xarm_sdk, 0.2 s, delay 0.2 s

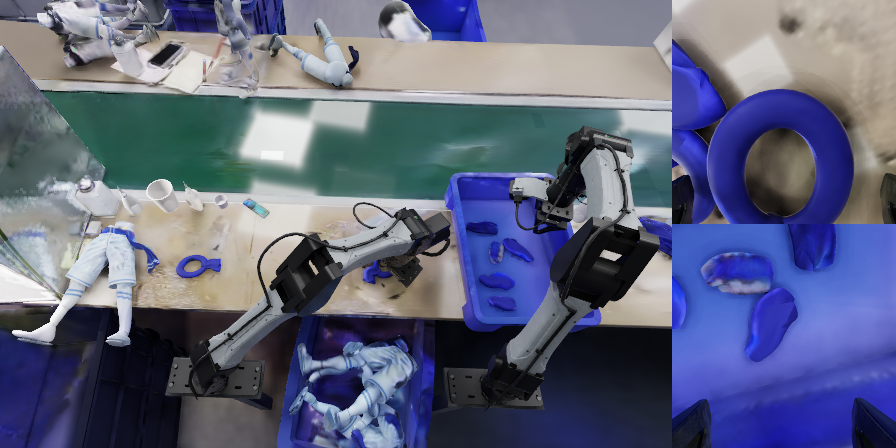R 368 -436 153, -2 1 -100, 96 -29 -2, 70. L 290 -85 23, 17 11 -98, -63 -75 -19, 93. Camera -107 48 922, 50 1 -87, 3 -100 1
right.set_servo_cartesian([368.4, -435.5, 152.9, -178.9, -0.2, 73.4])
right.set_gripper_position(606)
left.set_servo_cartesian([289.8, -84.5, 22.6, -169.0, -3.2, -40.4])
left.set_gripper_position(804)

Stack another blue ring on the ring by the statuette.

right.set_servo_cartesian([369.0, -433.8, 151.4, -178.7, -0.3, 73.5])
right.set_gripper_position(609)
left.set_servo_cartesian([289.7, -86.3, 23.4, -169.1, -3.2, -40.3])
left.set_gripper_position(224)
